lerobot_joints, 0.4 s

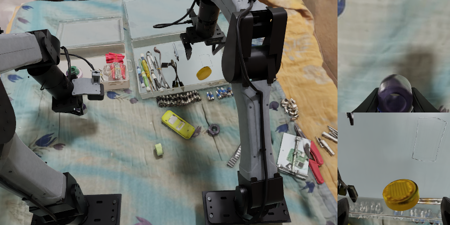R joints 8 143 135 -82 0 -4, 473 -139 104, -1 0 -100, 22 -98 -1, 90. L joints 10 97 59 -51 7 89, 284 242 77, 3 -12 -99, -98 -19 -1, 31. Camera -61 -4 638, 50 -3 -87, -3 -100 2
{"right_j1.pos": 8.3, "right_j2.pos": 143.2, "right_j3.pos": 134.8, "right_j4.pos": -82.5, "right_j5.pos": -0.2, "right_j6.pos": -4.2, "right_grip.pos": 91, "left_j1.pos": 10.3, "left_j2.pos": 97.3, "left_j3.pos": 58.9, "left_j4.pos": -51.0, "left_j5.pos": 7.0, "left_j6.pos": 89.3, "left_grip.pos": 31}

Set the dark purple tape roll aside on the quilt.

{"right_j1.pos": 8.3, "right_j2.pos": 143.2, "right_j3.pos": 134.8, "right_j4.pos": -82.5, "right_j5.pos": -0.2, "right_j6.pos": -4.2, "right_grip.pos": 91, "left_j1.pos": 10.1, "left_j2.pos": 97.1, "left_j3.pos": 56.5, "left_j4.pos": -46.6, "left_j5.pos": 5.2, "left_j6.pos": 89.8, "left_grip.pos": 0}
